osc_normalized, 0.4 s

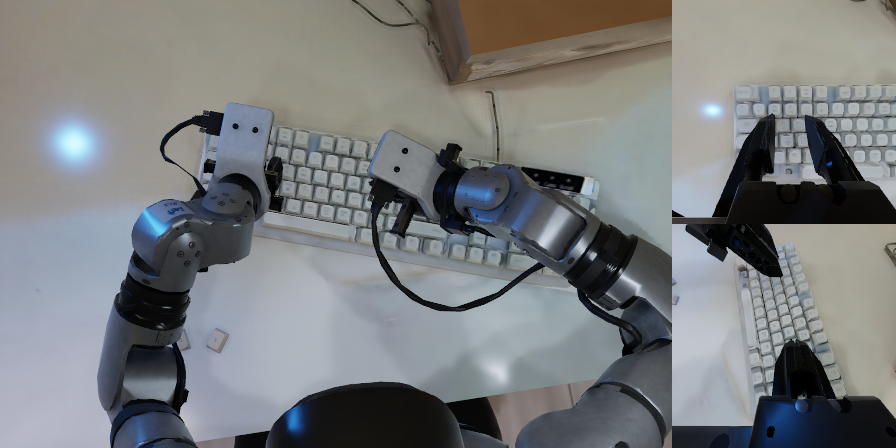R 297 -56 54, 35 60 -72, 85 -52 -2, 0. L 345 70 39, 55 -21 -81, -33 -94 2, 31. Camera 114 18 945, 16 -2 -99, -15 -99 0

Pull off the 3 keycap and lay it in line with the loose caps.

[0.001, 0.000, 0.002, 0.000, 0.000, 0.000, 1.00, -0.005, -0.006, 0.007, -0.004, 0.006, -0.007, 0.20]
